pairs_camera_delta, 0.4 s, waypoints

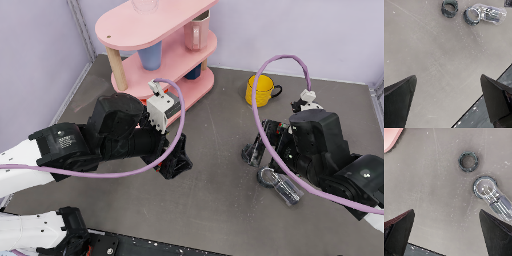R 180 63 631, -17 -22 96, 95 21 22, 89. L -36 55 624, 73 -4 68, 61 48 -63, 88. Camera 749, -1 -60 -80

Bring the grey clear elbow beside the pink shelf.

R: position x=+5 y=-44 z=+8 rotation rx=+2.5 ry=-1.2 rz=-4.5 | L: position x=+60 y=+12 z=+16 rotation rx=+18.0 ry=+0.1 rz=+14.4
